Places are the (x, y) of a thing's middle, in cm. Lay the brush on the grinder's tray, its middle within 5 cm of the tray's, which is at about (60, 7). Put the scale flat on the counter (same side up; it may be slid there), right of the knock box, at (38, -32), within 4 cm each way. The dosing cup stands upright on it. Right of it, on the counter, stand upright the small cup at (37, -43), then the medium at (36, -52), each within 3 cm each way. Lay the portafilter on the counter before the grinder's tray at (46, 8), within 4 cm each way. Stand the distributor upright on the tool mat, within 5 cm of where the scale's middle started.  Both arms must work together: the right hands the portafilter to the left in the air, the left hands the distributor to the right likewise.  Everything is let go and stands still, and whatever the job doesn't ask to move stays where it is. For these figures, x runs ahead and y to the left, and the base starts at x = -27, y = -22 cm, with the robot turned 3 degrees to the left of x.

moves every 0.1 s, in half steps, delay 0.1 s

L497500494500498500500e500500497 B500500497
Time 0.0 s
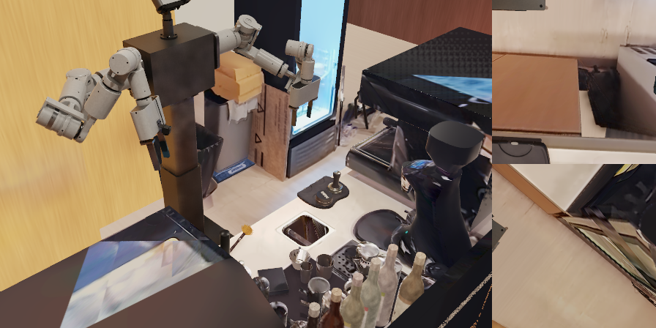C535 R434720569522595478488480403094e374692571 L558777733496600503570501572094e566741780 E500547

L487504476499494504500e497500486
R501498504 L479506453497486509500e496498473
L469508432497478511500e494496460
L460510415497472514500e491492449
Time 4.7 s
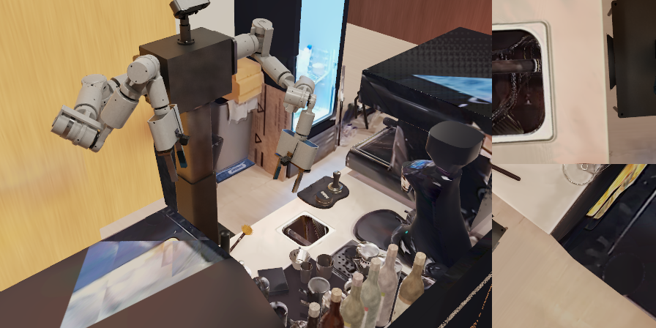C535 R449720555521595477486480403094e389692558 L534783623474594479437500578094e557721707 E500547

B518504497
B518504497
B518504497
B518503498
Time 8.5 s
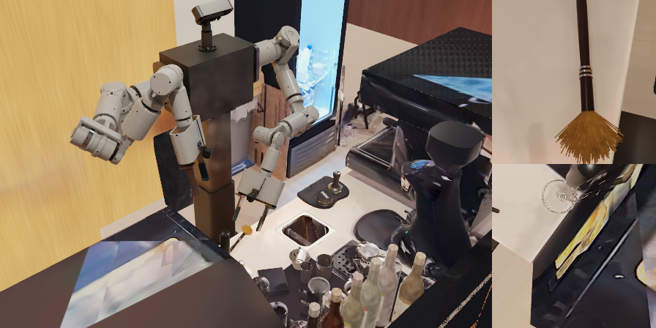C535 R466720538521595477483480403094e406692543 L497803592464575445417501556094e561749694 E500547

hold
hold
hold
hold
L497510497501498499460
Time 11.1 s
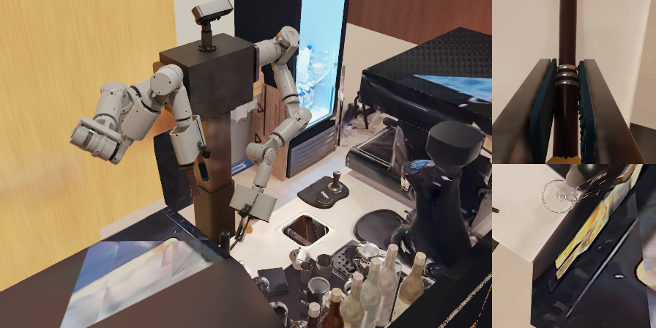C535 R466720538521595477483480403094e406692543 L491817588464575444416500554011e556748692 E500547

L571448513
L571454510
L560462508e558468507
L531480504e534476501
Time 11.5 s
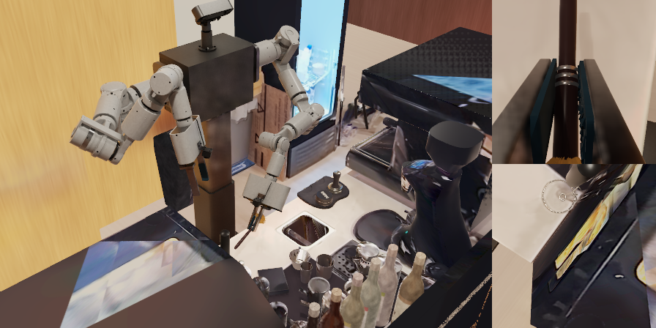C535 R466720538521595477483480403094e406692543 L504806590464575444415500553011e567745694 E500547

L510494498
hold
hold
hold
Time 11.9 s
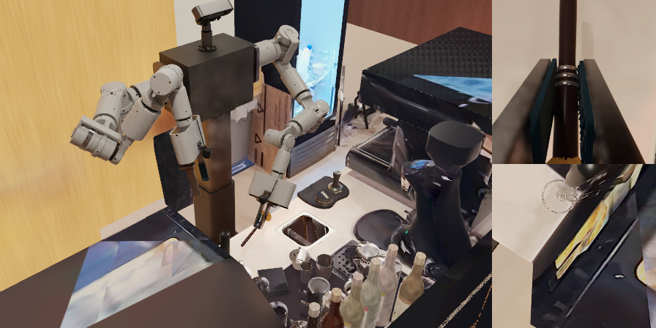C535 R466720538521595477483480403094e406692543 L508805590465575443415501553011e572742694 E500547

L503496497e500502503
L512484487496496499490e500504503
L526466475492494500490e502508507
L543454464489492501490e503512511
L559444456487488502490e502514513
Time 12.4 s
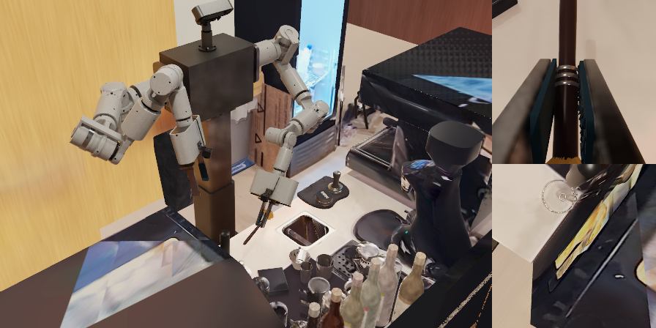C535 R466720538521595477483480403094e406692543 L512799586466572439414503551011e571743695 E500547

L578438455485486502490e502518515
L600438458486482501490e502522518
L620444463487478499490e500524518
L636454472489476501490e500528521
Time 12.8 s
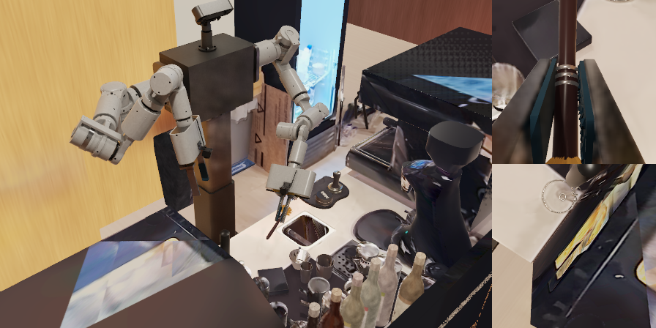C535 R466720538521595477483480403094e406692543 L530785576474564428408507539011e572748698 E500547

L651468488490472502490e497530524
L662486506496470502490e496532526
L667506521501470501490e493530523
L665524538503468503490e491532525
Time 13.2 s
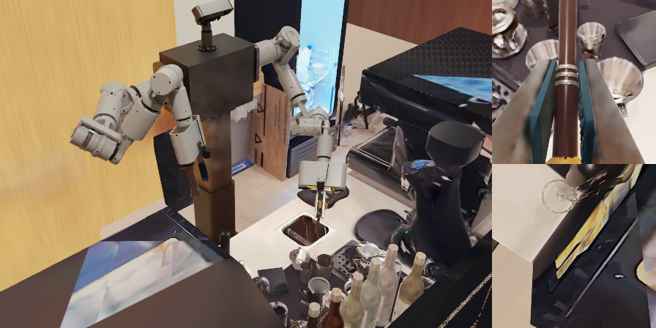C535 R466720538521595477483480403094e406692543 L565780575490560421402508519011e571754703 E500547

L657544556506470503490e489534527
L645560569509472505490e489530525
L626570578512472508491e487528523
L606576582515476508491e487524521
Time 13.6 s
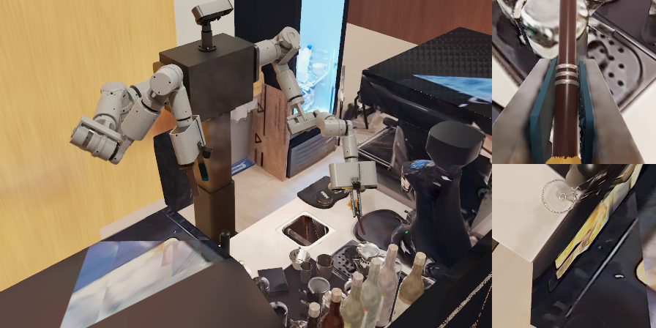C535 R466720538521595477483480403094e406692543 L598790588506564423400505496011e569761709 E500547

L586576580513480506491e487522518
L566570576513482506491e487520518
L547560564512486508491e491514513
L532544548509492505491e492510509
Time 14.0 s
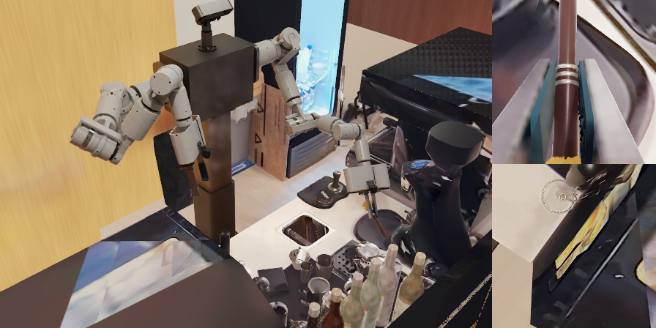C535 R466720538521595477483480403094e406692543 L616806605513572432402501482011e566766713 E500547

L517526529504496501491e495506506
L505510510e496504504
hold
hold
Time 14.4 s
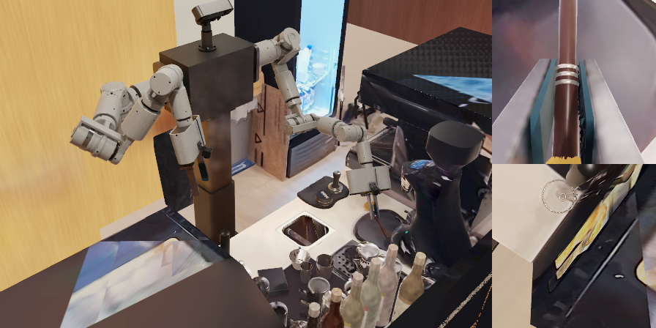C535 R466720538521595477483480403094e406692543 L619812611514575435402500479011e565767714 E500547

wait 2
L500508500
L500518500
L500522500
L500520500
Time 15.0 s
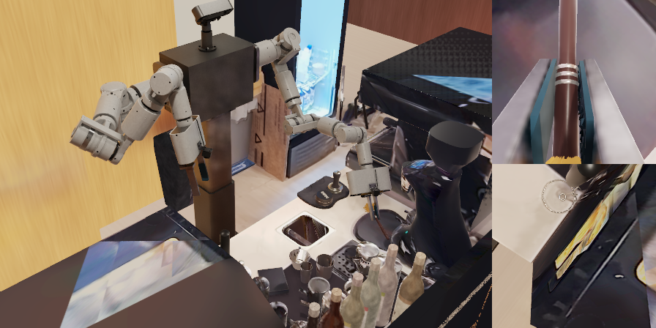C535 R466720538521595477483480403094e406692543 L620813610514574435402500479011e565767714 E500547

L500518500e513500512
L500516500e516500515
L501512501
L501506501
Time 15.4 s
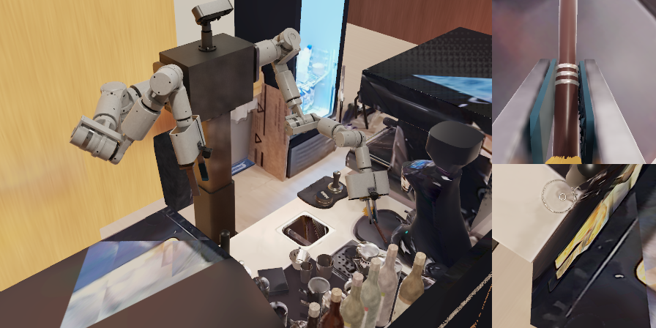C535 R466720538521595477483480403094e406692543 L619817609514574434402500479011e566768716 E500547

L500502500501498501520
L500500500501498501520
L500500500500500500514
hold
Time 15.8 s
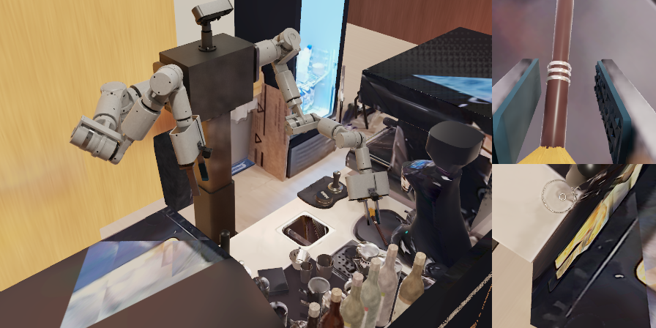C535 R466720538521595477483480403094e406692543 L619818610514575435402499478030e566768716 E500547

hold
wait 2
L499476501
L496452502
L483444504
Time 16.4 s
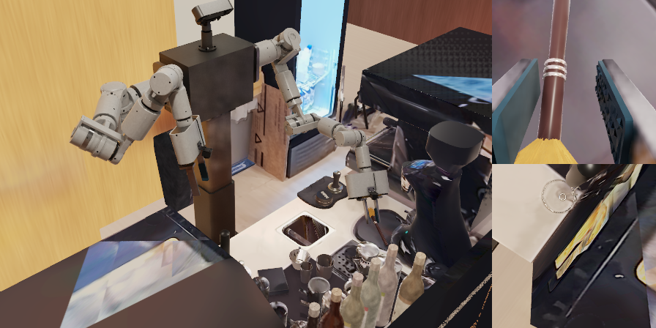C535 R466720538521595477483480403094e406692543 L618815610514575435402499478030e567768716 E500547

L469444507e505504512
L482472505e508502512
L494496500
hold
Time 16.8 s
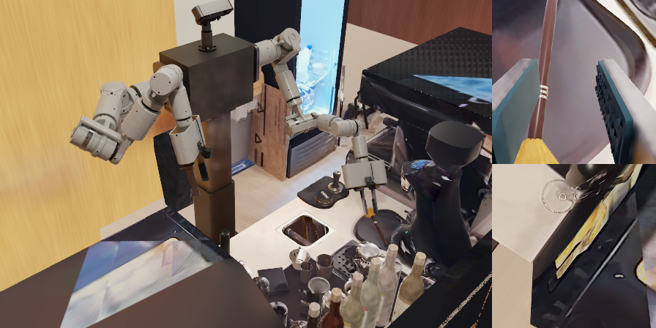C535 R466720538521595477483480403094e406692543 L614805610514574434402499479030e567768717 E500547

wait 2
R504504501500502500500e503500500
R517514502504506498500e510504501
R534526507508512500500e520508505
R550542510511520499500e532510507
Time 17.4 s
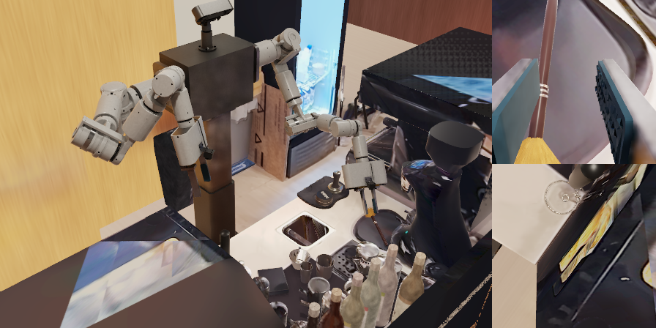C535 R468722539520596478480482404094e407693543 L614805610514574435402499479030e567768717 E500547

R563556514513526498500e537516509
R570570518514532499500e545518513
R575584519514536502500e550520516
R577594519511540502500e555522520
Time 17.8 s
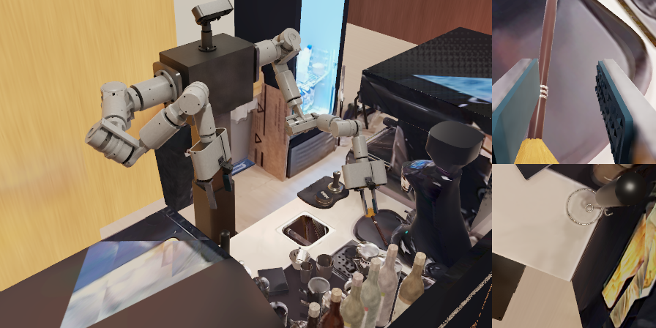C535 R482736542516597484458492410094e416697546 L614805610514574435402499479030e567768717 E500547

R577604519509542502500e557526524
R572612516504544504500e558528528
R566616513500546503500e557528530
R560616511494546500500e554526532
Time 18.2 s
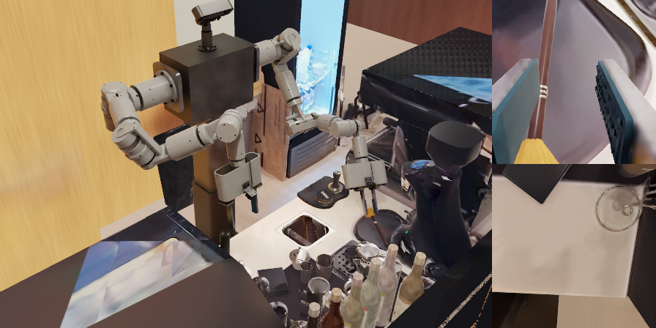C535 R498759545509598485429496430094e428702551 L614805610514574435402499479030e567768717 E500547

R551614506493544499500e553526534
R545608500490542496500e549526536
R539598495486540495500e547524537
R536586492484534494500e544520537
